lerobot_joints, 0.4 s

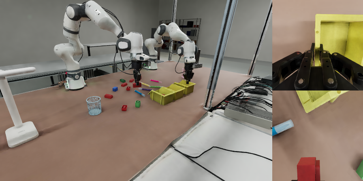R joints 16 19 9 -114 -6 135 -33, 558 -266 138, 3 -1 -100, 90 -44 3, 23. L joints -20 48 -7 -78 9 138 -25, 713 208 72, 14 -8 -99, -6 -100 7, 10. Camera 1295 -925 505, -69 61 -40, 66 75 0
{"right_j1.pos": 16.0, "right_j2.pos": 19.1, "right_j3.pos": 9.1, "right_j4.pos": -113.8, "right_j5.pos": -5.7, "right_j6.pos": 134.5, "right_j7.pos": -33.4, "right_grip.pos": 27, "left_j1.pos": -19.7, "left_j2.pos": 48.3, "left_j3.pos": -7.2, "left_j4.pos": -78.2, "left_j5.pos": 8.7, "left_j6.pos": 137.9, "left_j7.pos": -25.1, "left_grip.pos": 12}

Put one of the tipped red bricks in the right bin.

{"right_j1.pos": 20.4, "right_j2.pos": 39.0, "right_j3.pos": 12.2, "right_j4.pos": -81.4, "right_j5.pos": -8.9, "right_j6.pos": 120.0, "right_j7.pos": -44.7, "right_grip.pos": 0, "left_j1.pos": -19.7, "left_j2.pos": 48.3, "left_j3.pos": -7.2, "left_j4.pos": -78.2, "left_j5.pos": 8.7, "left_j6.pos": 137.9, "left_j7.pos": -25.1, "left_grip.pos": 1}
